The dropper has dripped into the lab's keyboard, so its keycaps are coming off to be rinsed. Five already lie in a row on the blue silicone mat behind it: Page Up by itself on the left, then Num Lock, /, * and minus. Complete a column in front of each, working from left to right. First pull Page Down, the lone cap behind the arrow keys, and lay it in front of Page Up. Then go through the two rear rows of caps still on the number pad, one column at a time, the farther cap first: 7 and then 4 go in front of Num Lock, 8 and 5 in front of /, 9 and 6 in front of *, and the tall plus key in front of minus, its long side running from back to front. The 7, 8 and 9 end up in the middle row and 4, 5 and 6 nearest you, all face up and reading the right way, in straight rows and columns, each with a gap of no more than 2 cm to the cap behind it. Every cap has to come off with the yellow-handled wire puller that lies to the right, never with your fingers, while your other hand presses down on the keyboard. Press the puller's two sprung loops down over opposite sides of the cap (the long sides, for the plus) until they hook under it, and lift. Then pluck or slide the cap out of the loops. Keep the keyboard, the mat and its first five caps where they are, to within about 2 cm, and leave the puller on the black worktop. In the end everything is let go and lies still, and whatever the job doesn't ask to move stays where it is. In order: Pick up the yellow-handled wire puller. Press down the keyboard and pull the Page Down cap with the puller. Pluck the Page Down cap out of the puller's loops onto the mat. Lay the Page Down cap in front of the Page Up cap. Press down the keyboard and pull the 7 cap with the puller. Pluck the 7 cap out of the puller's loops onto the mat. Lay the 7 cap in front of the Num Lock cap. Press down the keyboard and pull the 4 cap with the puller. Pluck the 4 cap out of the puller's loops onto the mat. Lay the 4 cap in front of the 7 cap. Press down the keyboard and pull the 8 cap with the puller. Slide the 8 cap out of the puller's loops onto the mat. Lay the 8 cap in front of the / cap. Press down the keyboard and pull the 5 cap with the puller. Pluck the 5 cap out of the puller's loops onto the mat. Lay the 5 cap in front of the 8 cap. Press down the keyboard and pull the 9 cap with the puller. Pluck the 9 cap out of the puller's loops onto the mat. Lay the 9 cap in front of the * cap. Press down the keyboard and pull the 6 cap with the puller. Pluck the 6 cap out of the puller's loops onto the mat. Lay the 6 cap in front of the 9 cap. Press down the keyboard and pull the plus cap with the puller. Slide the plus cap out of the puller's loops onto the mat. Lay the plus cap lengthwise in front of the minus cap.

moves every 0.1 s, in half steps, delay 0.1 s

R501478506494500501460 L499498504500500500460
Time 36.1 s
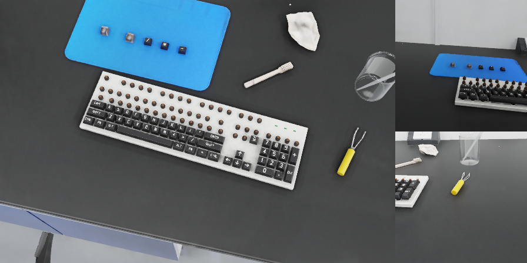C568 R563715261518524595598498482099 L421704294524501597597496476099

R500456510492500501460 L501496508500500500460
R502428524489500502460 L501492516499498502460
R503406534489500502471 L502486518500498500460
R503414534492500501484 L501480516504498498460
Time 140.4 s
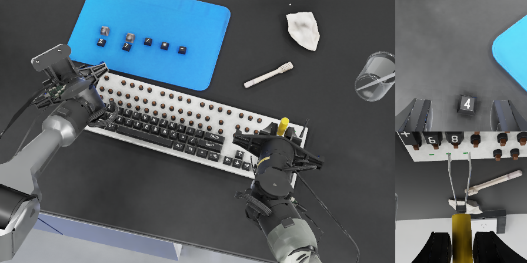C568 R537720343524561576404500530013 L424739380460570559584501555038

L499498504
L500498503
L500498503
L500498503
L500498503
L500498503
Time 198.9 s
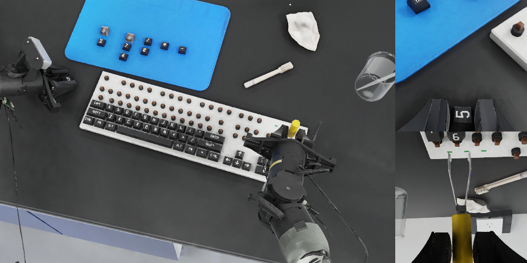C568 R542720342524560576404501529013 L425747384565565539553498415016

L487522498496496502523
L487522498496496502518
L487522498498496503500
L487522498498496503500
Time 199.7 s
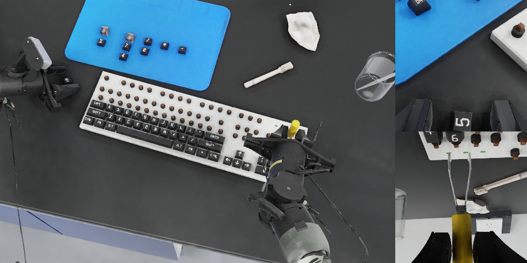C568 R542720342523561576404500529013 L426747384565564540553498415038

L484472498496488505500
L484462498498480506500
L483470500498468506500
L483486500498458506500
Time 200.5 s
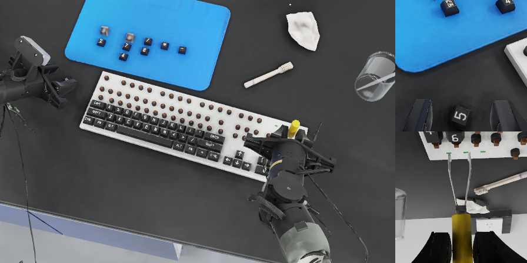C568 R542720342523561576404500529013 L424741383550567554575497434038

L479502505496448512500
L475500507494448515500
L476492512490452517500
L475486514490454520500
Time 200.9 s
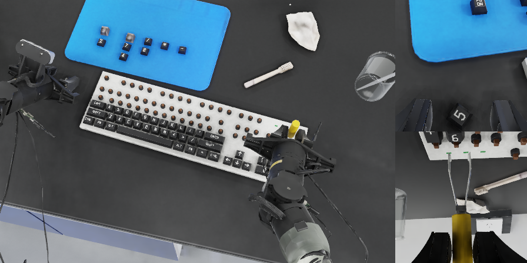C568 R542720342523561576404500529013 L424741383533571562590496457038

L479482519492456519500
L482474524498458516500
L487470525505458514500
L492474521510460510500
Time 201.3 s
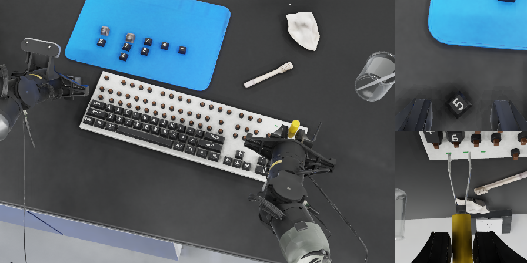C568 R542720342523561576404500529013 L424742382514581557598497480038

L495476521519460508500
L499474522523464509500
L502476518529468511500
L504482515531474512500
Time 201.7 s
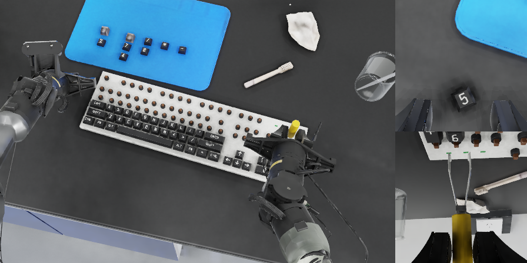C568 R542720342523561576404500529013 L423742381496582558600500508038

L505484514527484510500
L507484515526484512500
L506484512527482514500
L505482514522474514500
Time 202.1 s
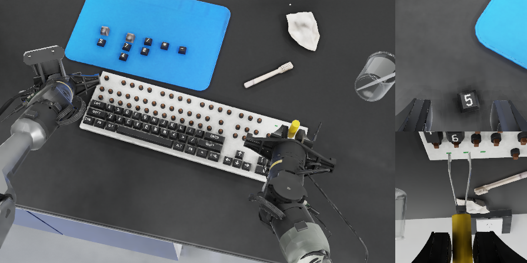C568 R542720342523561576404500529013 L423741380480575563596501528038

L505484514515470513500
L503486517508472513500
L499482519507474515500
L497484518507488515500
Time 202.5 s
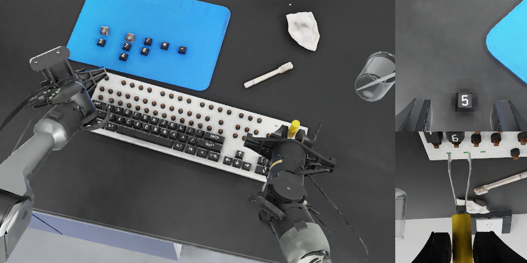C568 R542720342523561576404500529013 L424740380465571561587500549038

L495486516507500515500
L494488518507508515500
L495486521507510515500
L494486523507512515500
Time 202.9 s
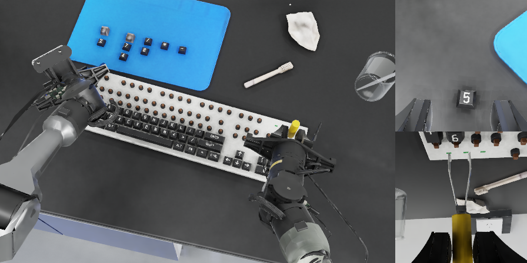C568 R542720342523561576404500529013 L424740379461572557583501556038

L494486523508512516500
L494486523508514516500
L494486523508514516500
L494486523508514516500
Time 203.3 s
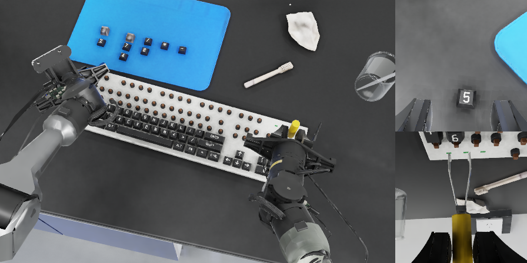C568 R542720342523561576404500529013 L424740379461572557582500557038

L495484524508514516500
L495486524508514516500
L494486523508514516500
L494486523508514516500
L494486523507514517500
L494486523507514517500
L494484523507514517500
L494484523507514517500
L494484523507514517500
L494486523507514517500
L495484524507514517500
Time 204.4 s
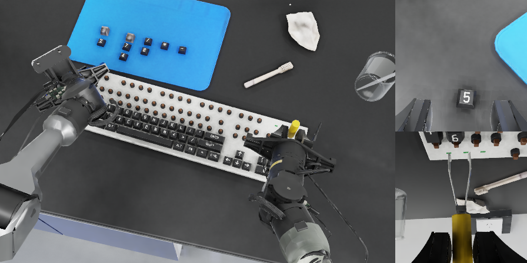C568 R542720342523561576404500529013 L424740379461572557582500557038

L496484522507514515500
L495484521507514515500
L495484521507514515500
L495484521507512515500
L495482521507512515500
L493488527508516516500
L488492533508520516500
L485498541509526519500
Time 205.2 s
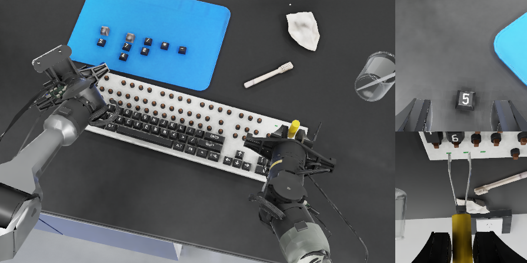C568 R542720342523561576404500529013 L424740380461572558583500556038

L482504546509528519500
L482510539507526517500
L485514531505522516500
L489518522505518516500
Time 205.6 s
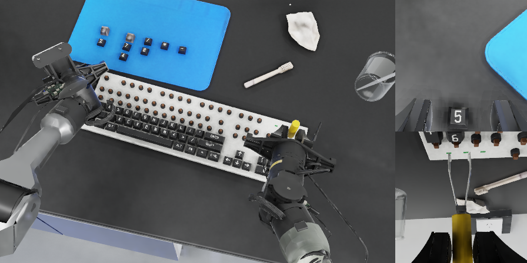C568 R542720342523561576404500529013 L423742384464570562586501550038

L494518515504516515500
L495520514505514514500
L495520514503512512500
L495518514503512512500
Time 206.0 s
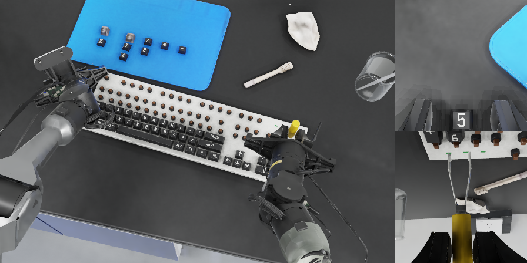C568 R542720342523561576404500529013 L422747385464569563587502548038

L495520511503512512500
L496518509501512513500
L497518508501512513500
L495518506498514513462
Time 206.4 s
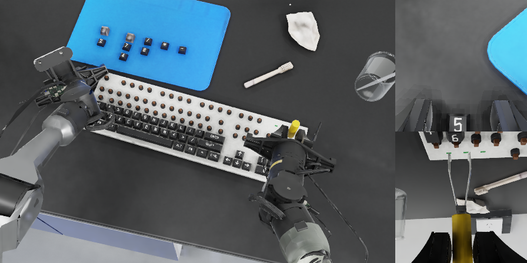C568 R542720342523561576404500529013 L422747385464568564587500549038

L495518506498514513462
L494516505497512515477
L490516503498512516485
L490516503498512516485
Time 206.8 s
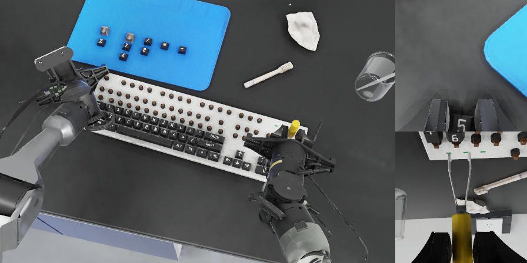C568 R542720342523561576404500529013 L423747386465568565587499549016

L492516504497512515485
R500510497 L492500504497512515490
R501518496 L492484504498512513490
R500516497 L503466510498516513490
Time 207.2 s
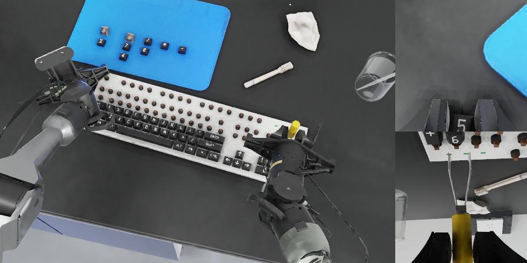C568 R542720342523561576404500530013 L423747386465568564588500548016

R500508500 L512446514501520513490
R499504502 L536436526502532511490
R499504502 L557428537506542509490
R502504501 L556438535507540507490
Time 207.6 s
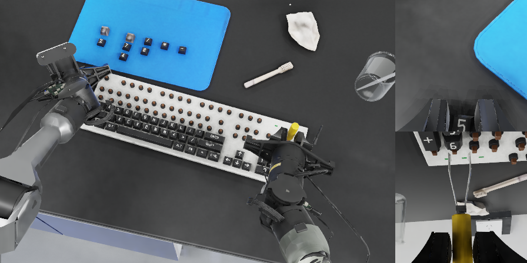C568 R541721342522561576404498529013 L426744386469571563591503542016

R502504501 L565438537508544506490
R502504501 L572436540508548506490
R502504501 L564440538510544507490
R502504501 L572442537513548507490
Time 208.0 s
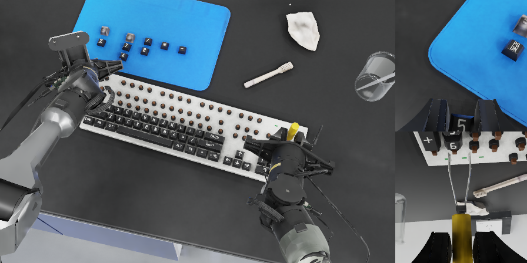C568 R541721342522560576404498529013 L435739389481573566597502526016

R502504501 L580448536514550505490
R500506500 L590460533516556505490
R500504500 L588470529519554504490
L567474526521542505490
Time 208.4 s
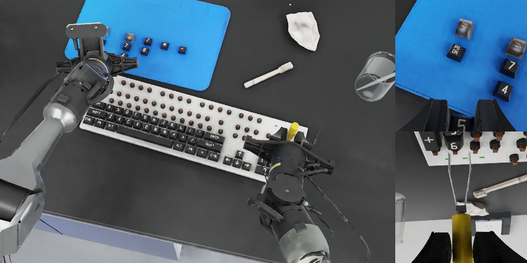C568 R542722342523560576404499529013 L446735391496574567600501505016

L558472525522538504490
L553468526522534504490
L552464527523534502490
L549464528523530502490
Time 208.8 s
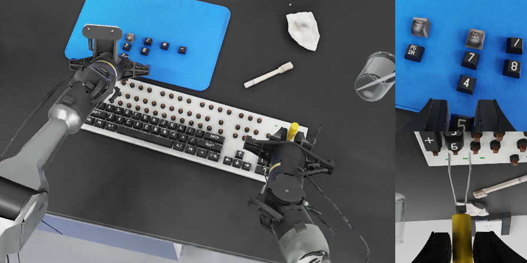C568 R542722342523560576404500529013 L453737391506574567599501489016

L540462526523524502490
L534460527524522500490
L532458528524520500490
L533458529524520500490
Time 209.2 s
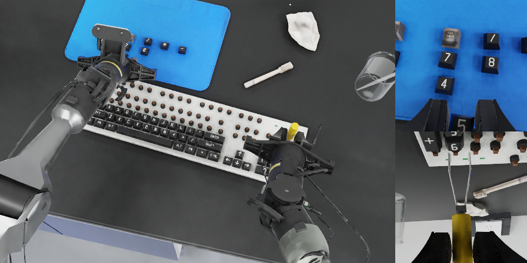C568 R542722342523560576404500529013 L457738391512574566598501481016

L533456529524520500490
L533456529526520499490
L526456529526516499490
L518456530526512499490
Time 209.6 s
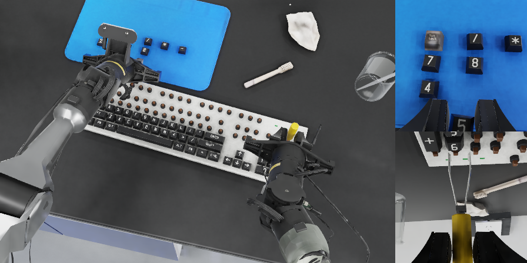C568 R542722342523560576404500529013 L461738391517574565597501474016

L513456529524510500490
L513454529524508500490
L512454528526508499490
L511454530524506498490
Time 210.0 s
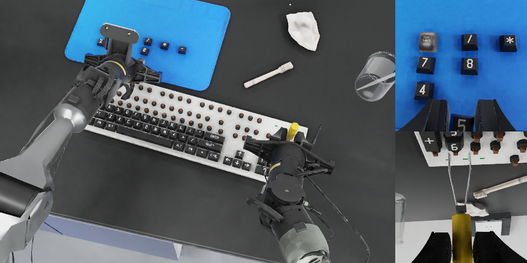C568 R542722342523560576404500529013 L461739391518574565596501472016

L512456528523506499490
L510456527523506499490
L510456527524508500490
L508458526524508500490
L508456526524508500490
L508456526523506499490
L508458526523506499490
L508458526523506499490
L508458526523506499490
L508458526524508500490
L508458526523508502490
L508458526522508501490
L508458526523506499490
L508458526523506499490
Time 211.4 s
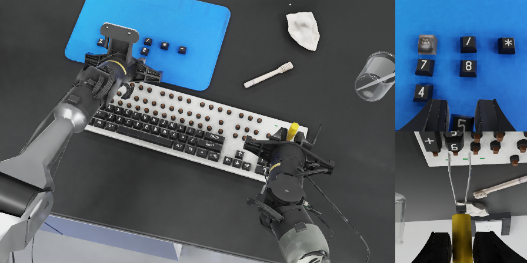C568 R542722342523560576404500529013 L462738392518574565596501472016

L507458527523506499490
L507458527523506499490
L507456527524506500490
L507458527524506500490
L507458527523506499490
L515462541527508500490
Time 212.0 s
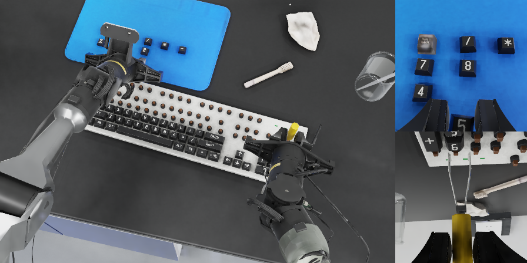C568 R542722342523560576404500529013 L462738392518574565596501472016

L523468554532508501490
L527474562532510501490
L528474560533510499490
L524474549530510499490
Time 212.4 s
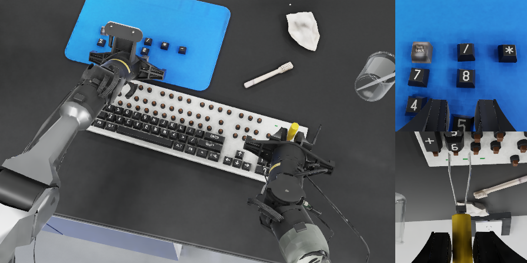C568 R542722342523560576404500529013 L463741395518572567596501472016

L519472538530508499490
L517472532527508500490
L515472531527510500490
L515476528526510499490
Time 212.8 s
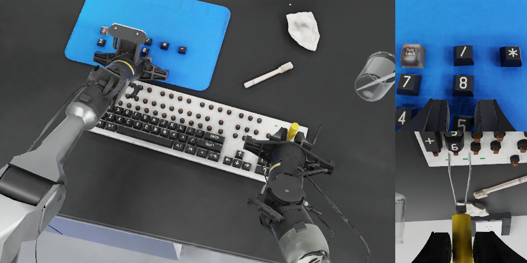C568 R542722342523560576404500529013 L465746397519571568596502472016

L514478525526510499490
L511476523523508499490
L509474521522508501490
L509474519520508502514
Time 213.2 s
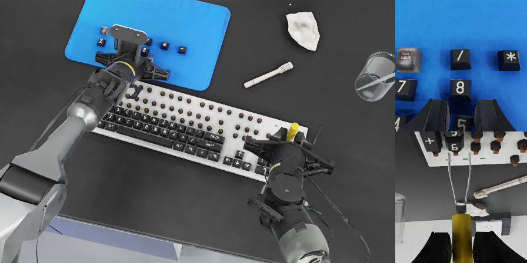C568 R542722342523560576404500529013 L465746398520569569596501471016

L509476519520508502508
L509476519519508501505
L512476518519510501500
L509476519519510501500
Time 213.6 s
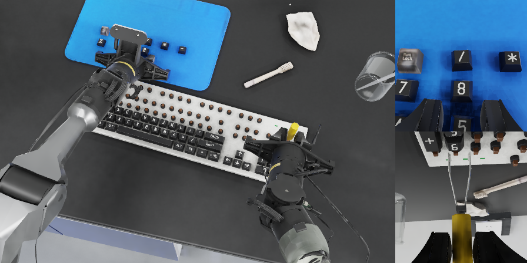C568 R542722342523560576404500529013 L465746398519569570596502472024

L509476519519510501500
L509476519519508501500
L509458519519508501500
L506440519519508501500
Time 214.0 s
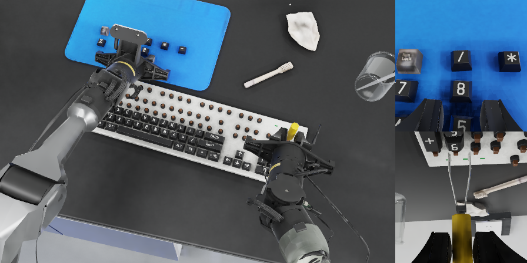C568 R542722342523560576404500529013 L465746398520569570596502471023

L505424516519508501500
L504408515520506502500
L501388508523506502500
L500372503526506499500
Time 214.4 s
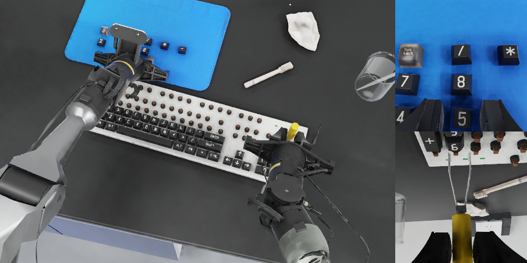C568 R542722342523560576404500529013 L465744397519571567596502471023

L518388488526518499500
L534418477524528500500
L550444465520538502500
L559452459522544501500
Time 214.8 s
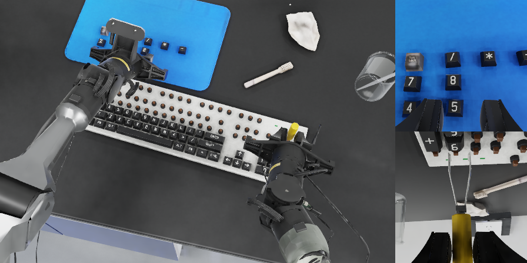C568 R542722342523560576404500529013 L467735391524571566593502464023

L563450457522546501500
L560448457522546501500
L538450481522528501500
L535458479519528501500
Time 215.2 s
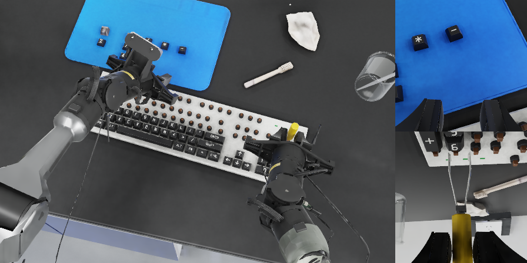C568 R542722342523560576404500529013 L477734380542572556580500440023

L537466470514530501500
L528468478516524502500
L531476471514526501487
L534484463513528499487
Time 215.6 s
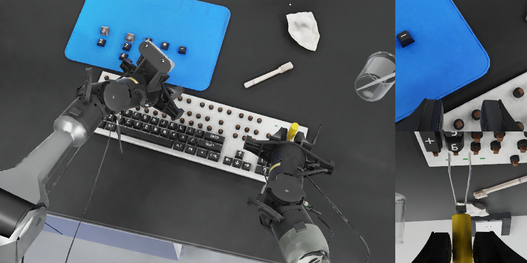C568 R542722342523560576404500529013 L484732373552571548568499427020

L527488470513524499493
L531492463511528498500
L534496456511530495500
L530494462510526497500
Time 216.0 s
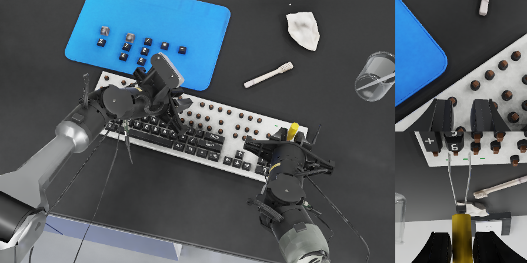C568 R542722342523560576404500529013 L491732365561569538554498416010

R500508500501502498490 L533496457510528497500
R501514498 L538498451508530496500
R503514500 L530500458508526496500
R504518498497500498490 L534502450506530495500
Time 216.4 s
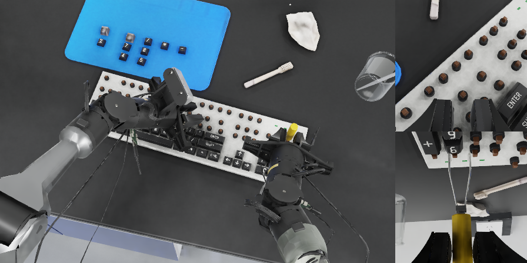C568 R541723342523560576404500529013 L497733356569567527538498408010

R505520496 L538504444506534495500
R504518495 L532504452505528496500
R506516495 L529516457502524497500
R509516494 L524530460501522498500
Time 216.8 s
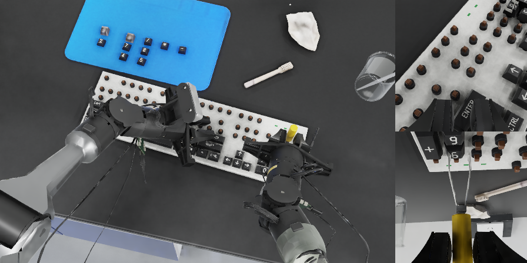C568 R542724342524560577404500529013 L504733348576563516521500402010

R516518492 L514548471497514500500
R521518491 L502562480496508505500
R528518488 L492568484494502508500
R534518487496502499490 L485572487493502510500
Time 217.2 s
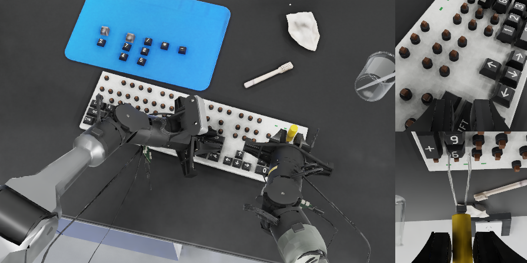C568 R542724341523560577404500529013 L506739343577564509512499401010

R522516494 L484568488492500511500
R512514497497502498490 L481578486492500514500
R507520497 L481576486492500514500
R504524498 L479574488492500514500
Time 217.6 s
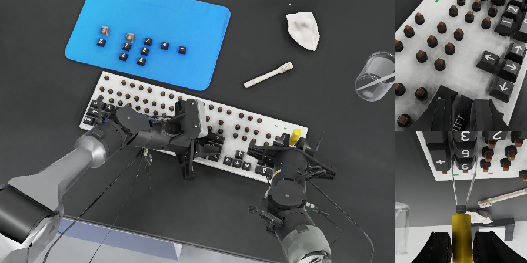C568 R543727341523561576404500529013 L506740343577564509512499401010

R502528497497504498490 L479574488491500513500
R505528496495504496490 L479572488491500513500
R507534493494504498490 L479572488492500514500
R507540493492504497490 L481574486492500514500
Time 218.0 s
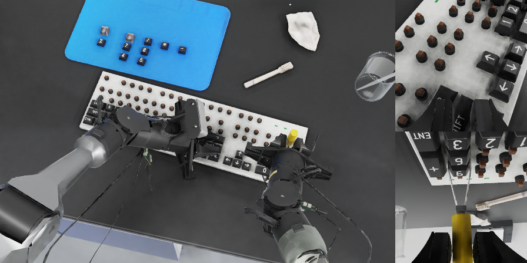C568 R542728341522561576404499529013 L506740343577564509512499401010

R509542491492504497490 L481572486492500514500
R507544490490504497490 L479574488492500514500
R507530493492502497490 L479574488491500513500
R508518496495502496490 L481572486491500513500
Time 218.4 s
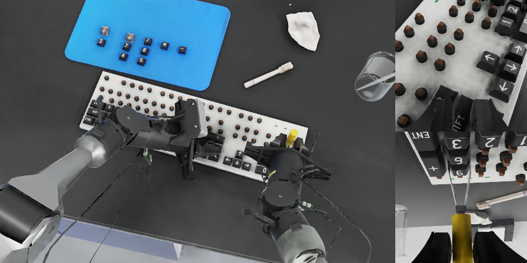C568 R542728341523560577404499530013 L506740343577564509512499401010

R508504499498502496490 L481572486492500514500
R506492502501502496490 L479574488492500514500
R508484503502502497490 L479572488492500514500
R506476505505502496490 L481572486492500514500
R507470507507502497490 L481574486492500514500
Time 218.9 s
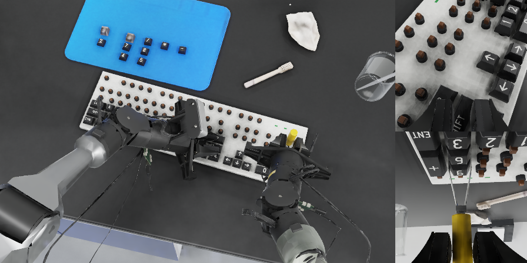C568 R542728341523560576404500529013 L506740343577564509512499401010

R507462507510502497490 L479574488492500514500
R507454510510502497490 L479572488492500514500
R507446510512502497490 L479572488492500514500
R506440512512502497490 L481574486491500513500
R508438513514504498490 L481572486492500514500
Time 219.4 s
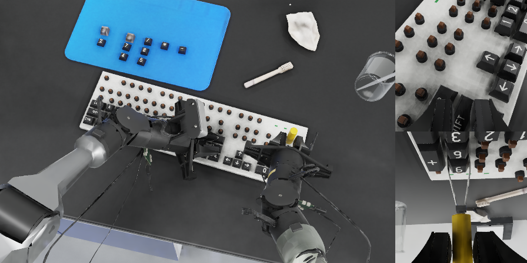C568 R542726342523559577404501529013 L506740343577564509512499401010

R500442510513500499490 L487544493494498508500
R492458501509496504490 L493516500498498503500
R482472497506492505490 L498490503499496502500
R475478494506490509490 L500464507501496498500
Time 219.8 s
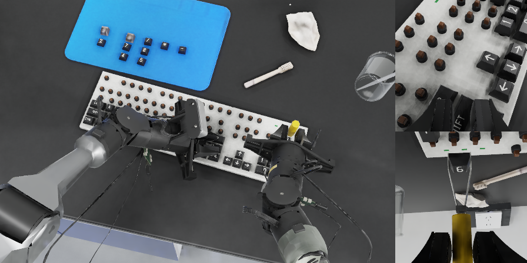C568 R542721343523556580404499528013 L506740343577564509512499401010

R476484495504490508490 L501460508
R474484496504490508490 L518452506504508491530
R472482495504488508490 L534454500507518483530
R469482492504488508490 L545466496508526479517
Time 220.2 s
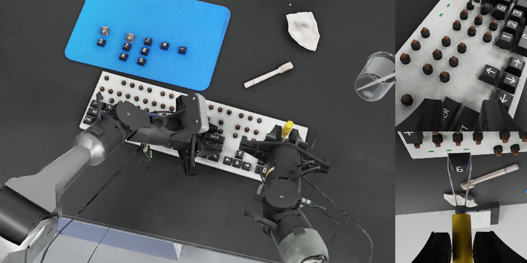C568 R538720342517556581403495524013 L508735344578561508511500401031

R470482493504488508490 L548484495506526477500
R475484494504490508490 L544492494504524481500
R476484495504490508490 L536492494505520484500
R479484495504490508490 L531488495503518485500
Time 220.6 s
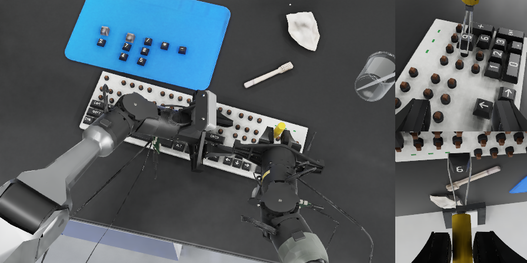C568 R534719342511556582402491519013 L515732343585553499497503400040

R481484496503492507490 L527486497502514487500
R484484495503492507490 L525486496501512488500
R488484496504494505490 L520486497500508490500
R486484495504494505490 L514488495499506492500
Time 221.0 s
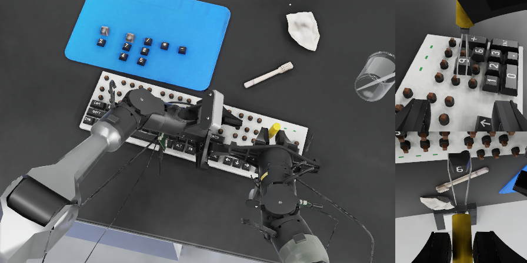C568 R532719341506556583402489515013 L519732343587549493489506401040

R484486495503494507490 L508488496499502494500
R482486494503494507490 L504488498
R485486497504494505490 L504488498
R491486496504496505490 L504488498
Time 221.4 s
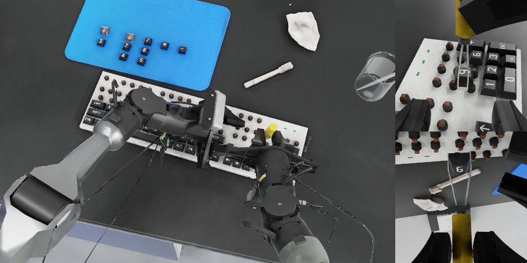C568 R530719341503556583402487512013 L519732343587548492487506401040

R494486498 L504488498
R497486498 L504488498
R498486499 L504488498
R500486497 L503488500
